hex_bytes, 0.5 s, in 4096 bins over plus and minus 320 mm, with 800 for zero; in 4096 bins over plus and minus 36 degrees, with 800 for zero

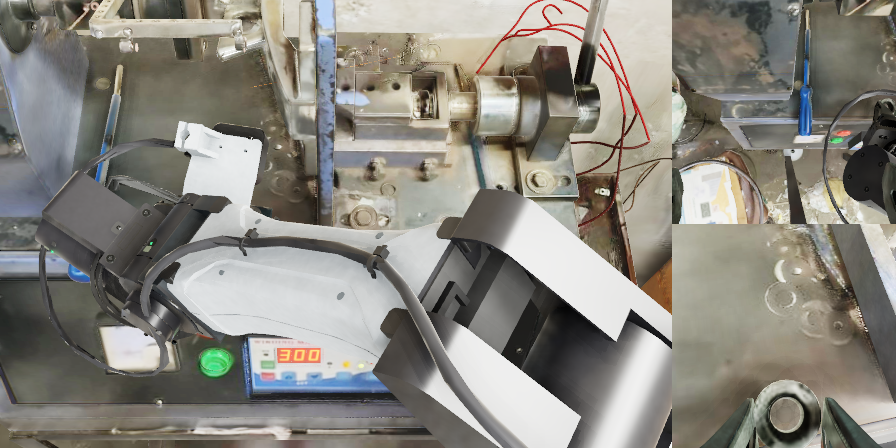R -75 651 317, 15 73 67, 98 -5 -17, 32. L -261 389 272, -1 89 46, 100 0 2, 98. Camera 1019, 2 90 43, 100 -2 0

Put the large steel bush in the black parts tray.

7079CA7369C26575F3FFF800800800800800800000
